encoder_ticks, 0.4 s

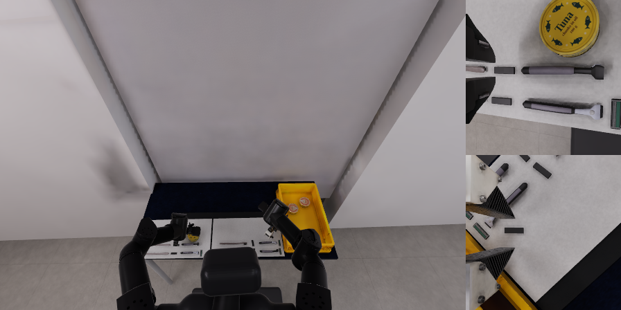R joints -52 -19 65 -51 -11 64 41, 521 -241 47, 5 2 -100, 73 -68 2, 49. L joints -76 32 -128 -68 26 38 -39, 457 370 58, -1 26 -97, -100 -3 0, 19. Camera -55 -47 1398, 69 4 -73, 2 -100 -4
1451,1827,2786,1465,1922,2777,2518,49,1186,2409,588,1278,2339,2477,1606,19

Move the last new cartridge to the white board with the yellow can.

1450,1903,2789,1629,1934,2687,2509,41,1186,2409,588,1278,2339,2477,1606,20
